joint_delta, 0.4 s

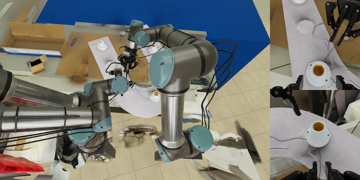R joints 109 -60 89 -95 -71 37, 444 103 77, -47 19 -86, 38 92 -1, 19. L joints 15 -122 151 -122 -60 -266, 317 133 113, 49 10 -87, 21 -98 0, 65. Camera -144 39 942, 46 0 -89, 5 -100 2

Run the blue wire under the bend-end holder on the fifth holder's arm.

R513501535460505511499 L524543517425498528501
